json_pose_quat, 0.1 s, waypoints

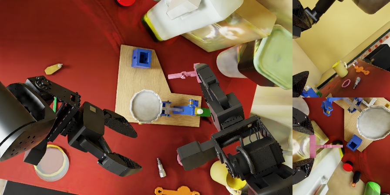R 545 -27 206, 62 20 -76, 44 71 55, 54. L 332 73 229, -17 -98 -15, 62 1 -78, 92. Camera 366 336 868, 12 -35 -93, 28 -89 37
{"right": {"position": [0.545, -0.027, 0.206], "rotation": [0.278, 0.318, 0.881, 0.212], "gripper": 0.054}, "left": {"position": [0.332, 0.073, 0.229], "rotation": [0.157, 0.303, 0.694, -0.634], "gripper": 0.092}}

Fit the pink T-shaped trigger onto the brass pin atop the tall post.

{"right": {"position": [0.533, -0.025, 0.202], "rotation": [0.278, 0.292, 0.884, 0.238], "gripper": 0.014}, "left": {"rotation": [0.157, 0.303, 0.694, -0.635]}}
